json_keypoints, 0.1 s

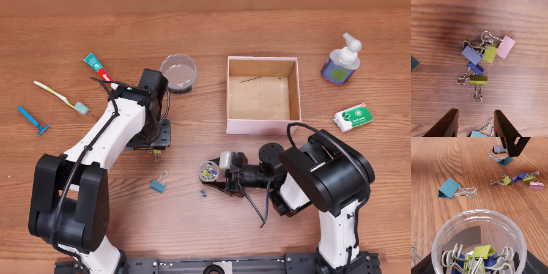R 235 21 31, 17 94 -30, 98 -18 -1, 50. L 304 164 65, -2 1 -100, -1 -100 -1, 28. Camera 25 32 908, 33 0 -94, -3 -100 -1
{"right": {"points": [214.9, -91.6, 66.8, 200.4, 27.2, 31.0, 269.2, 14.8, 30.1]}, "left": {"points": [306.5, 163.0, 184.8, 304.2, 139.6, 64.7, 304.6, 187.7, 64.9]}}

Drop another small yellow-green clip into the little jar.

{"right": {"points": [214.8, -91.8, 66.8, 203.0, 26.6, 31.0, 266.5, 15.2, 30.1]}, "left": {"points": [297.8, 159.9, 185.6, 295.8, 136.8, 65.5, 296.1, 183.9, 65.6]}}
